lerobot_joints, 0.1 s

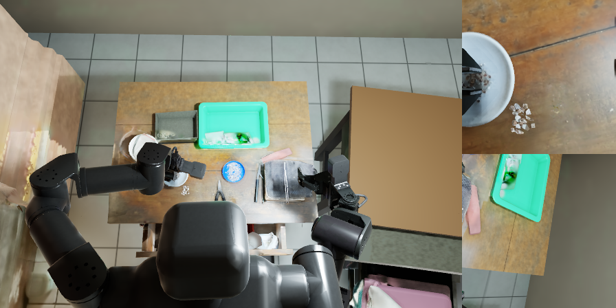R joints 26 -7 -24 -153 12 70 51, 354 -320 203, 77 24 -59, 27 -96 -3, 107. L joints -64 43 -102 -115 0 60 -55, 366 149 33, 0 0 -100, -97 26 0, 16. Camera 57 -42 1259, 30 -1 -95, -1 -100 1
{"right_j1.pos": 26.4, "right_j2.pos": -7.3, "right_j3.pos": -23.9, "right_j4.pos": -152.7, "right_j5.pos": 12.0, "right_j6.pos": 69.9, "right_j7.pos": 50.8, "right_grip.pos": 100, "left_j1.pos": -63.5, "left_j2.pos": 42.8, "left_j3.pos": -102.1, "left_j4.pos": -115.0, "left_j5.pos": 0.2, "left_j6.pos": 59.8, "left_j7.pos": -54.7, "left_grip.pos": 14}

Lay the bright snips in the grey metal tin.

{"right_j1.pos": 26.4, "right_j2.pos": -7.3, "right_j3.pos": -23.9, "right_j4.pos": -152.7, "right_j5.pos": 12.0, "right_j6.pos": 69.9, "right_j7.pos": 50.8, "right_grip.pos": 100, "left_j1.pos": -67.2, "left_j2.pos": 43.2, "left_j3.pos": -104.4, "left_j4.pos": -118.8, "left_j5.pos": -2.0, "left_j6.pos": 57.8, "left_j7.pos": -58.2, "left_grip.pos": 15}
